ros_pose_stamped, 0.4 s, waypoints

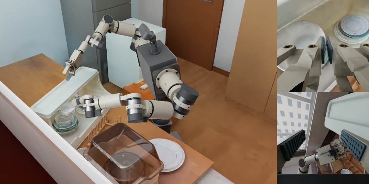R 663 15 386, 58 70 -41, -12 -42 -90, 68. L 638 74 206, 23 -73 -65, -97 -19 -13, 5. Base. Head -8 56. Camera 664 1539 1271, -24 -79 -56, -96 29 0
right_pose: {position: {x: 0.6627, y: 0.0149, z: 0.3858}, orientation: {x: -0.812, y: 0.214, z: -0.226, w: 0.493}}
right_gripper: {position: 0.0683}
left_pose: {position: {x: 0.6378, y: 0.0741, z: 0.2061}, orientation: {x: 0.682, y: -0.598, z: 0.360, w: 0.217}}
left_gripper: {position: 0.0051}
base: {forward: 0.0000, left: 0.0000, turn_left: 0.000}
head: {pan: -0.138, tilt: 0.977}

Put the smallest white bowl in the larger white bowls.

right_pose: {position: {x: 0.6627, y: 0.0154, z: 0.3854}, orientation: {x: -0.815, y: 0.214, z: -0.227, w: 0.489}}
right_gripper: {position: 0.0700}
left_pose: {position: {x: 0.6510, y: 0.0621, z: 0.1937}, orientation: {x: 0.681, y: -0.599, z: 0.360, w: 0.216}}
left_gripper: {position: 0.0000}
base: {forward: -0.0002, left: 0.0001, turn_left: 0.001}
head: {pan: -0.135, tilt: 0.973}
